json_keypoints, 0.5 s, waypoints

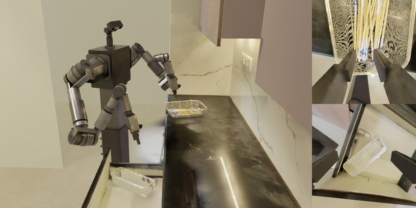R 376 -432 277, 28 -3 -96, 61 -77 20, 80. L 423 176 350, 20 10 -97, 49 -87 1, 26. Camera 944 -1678 989, -32 88 -34, 94 34 0
{"right": {"points": [342.3, -428.6, 392.3, 345.8, -393.7, 267.2, 406.8, -470.2, 287.4]}, "left": {"points": [398.5, 163.6, 466.6, 434.3, 156.2, 350.0, 412.0, 196.2, 349.7]}}

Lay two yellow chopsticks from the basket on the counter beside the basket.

{"right": {"points": [342.4, -428.4, 392.6, 346.2, -393.7, 267.5, 406.6, -469.7, 287.6]}, "left": {"points": [435.4, 143.3, 388.3, 448.0, 123.6, 268.4, 426.0, 163.3, 268.2]}}
